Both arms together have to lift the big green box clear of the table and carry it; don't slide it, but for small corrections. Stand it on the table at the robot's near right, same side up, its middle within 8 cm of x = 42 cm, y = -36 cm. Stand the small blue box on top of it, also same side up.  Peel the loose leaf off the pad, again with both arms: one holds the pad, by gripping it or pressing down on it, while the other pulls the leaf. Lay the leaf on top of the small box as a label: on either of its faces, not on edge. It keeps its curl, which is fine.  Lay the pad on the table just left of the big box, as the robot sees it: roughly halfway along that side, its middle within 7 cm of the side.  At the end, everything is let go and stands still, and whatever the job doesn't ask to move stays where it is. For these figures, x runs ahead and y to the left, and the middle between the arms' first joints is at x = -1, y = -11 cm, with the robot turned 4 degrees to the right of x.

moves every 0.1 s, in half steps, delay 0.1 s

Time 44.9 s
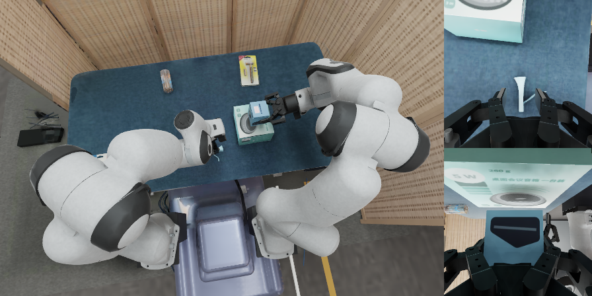C573 R539727359408535485516500401067e578616291 L493748330527596507525500403043e444604259

R501500508
R501500506
R501500504
hold
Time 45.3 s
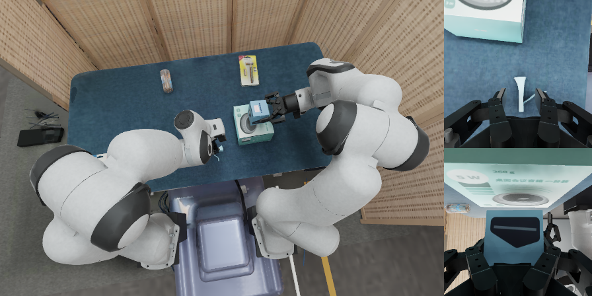C573 R539728360407534485516500401067e579616292 L493748330527596507525500403043e444604259

hold
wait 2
R500508498 L504506501
R500516500 L508512503
R502530502 L514526504
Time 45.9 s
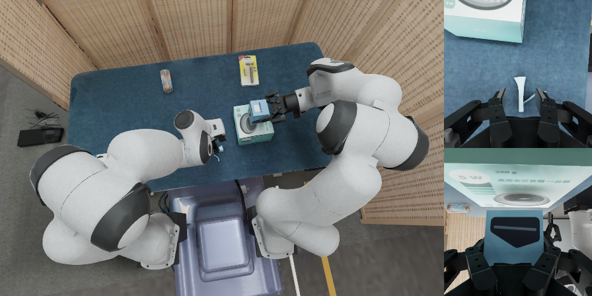C573 R539728360407534485516500401067e579617292 L493748330527596507525500403043e444604259

R501542504 L519538507
R503544505 L521550509
R503542505 L521554511
R505534505 L521550511
